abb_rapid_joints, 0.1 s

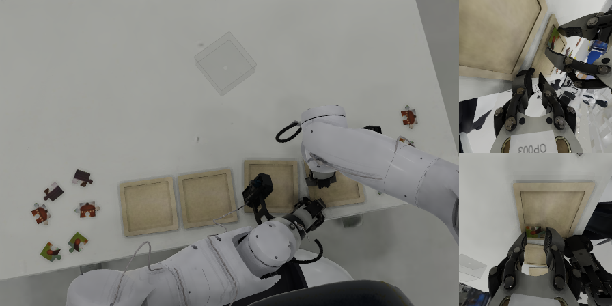R joints -40 -65 1 -63 128 34 -58, 406 -174 18, 1 -8 -100, -100 4 -1, 35. L joints 51 -89 15 -59 -61 7 17, 331 -157 17, 38 -60 -70, 38 -59 71, 7. Camera 131 59 1392, 24 -4 -97, -18 -98 0
T_ROB_R: MoveAbsJ [-39.8,-64.9,1.2,-63.4,128.1,33.9,-58.1], vmax, fine, tool0;
T_ROB_R: g_MoveTo 35.4;
T_ROB_L: MoveAbsJ [50.7,-89.2,15.4,-58.9,-60.5,7.4,17.1], vmax, fine, tool0;
T_ROB_L: g_MoveTo 6.9;

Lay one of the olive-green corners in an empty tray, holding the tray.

T_ROB_R: g_MoveTo 50.4;
T_ROB_L: MoveAbsJ [50.8,-89.4,15.4,-58.5,-60.6,7.5,17.0], vmax, fine, tool0;
T_ROB_L: g_MoveTo 7.7;
